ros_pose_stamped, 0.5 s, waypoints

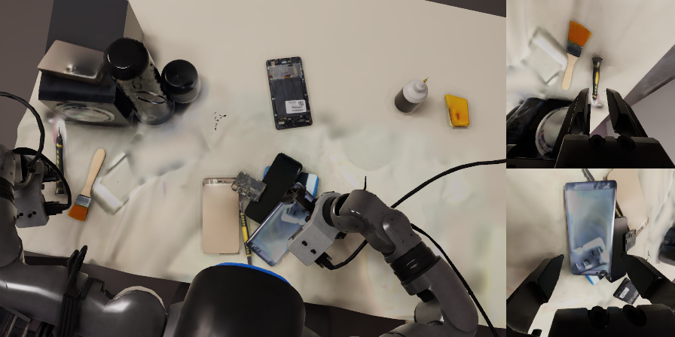R 211 -53 55, -6 43 -90, 43 83 36, 81. L 178 396 70, 12 4 -99, -33 94 0, 25. Camera 102 9 965, 18 4 -98, 23 -97 0
right_pose: {position: {x: 0.2113, y: -0.0526, z: 0.0548}, orientation: {x: -0.210, y: -0.952, z: -0.207, w: 0.077}}
right_gripper: {position: 0.0813}
left_pose: {position: {x: 0.1783, y: 0.3960, z: 0.0702}, orientation: {x: -0.168, y: 0.984, z: 0.010, w: 0.063}}
left_gripper: {position: 0.0254}

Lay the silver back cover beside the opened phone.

right_pose: {position: {x: 0.2177, y: -0.0431, z: 0.0245}, orientation: {x: -0.205, y: -0.953, z: -0.212, w: 0.072}}
right_gripper: {position: 0.0818}
left_pose: {position: {x: 0.1783, y: 0.3960, z: 0.0702}, orientation: {x: -0.168, y: 0.984, z: 0.009, w: 0.063}}
left_gripper: {position: 0.0256}
